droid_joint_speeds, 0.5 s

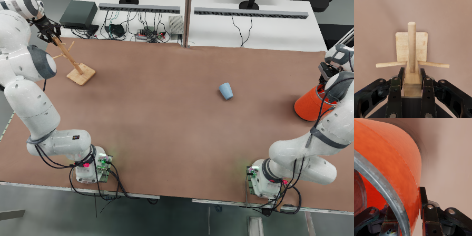R joints -25 30 -11 -94 2 118 -127, 540 -896 154, -12 0 -99, 99 6 -12, 19. L joints 10 25 16 -79 -7 105 -36, 635 803 309, -1 0 -100, 89 -46 -1, 28. Camera -160 -3 1097, 40 3 -92, 8 -100 1

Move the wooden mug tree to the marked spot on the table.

[0.00, 0.00, 0.00, -0.01, -0.01, 0.01, 0.01, 1.00, 0.00, -0.01, 0.00, -0.01, 0.00, 0.01, -0.01, 1.00]
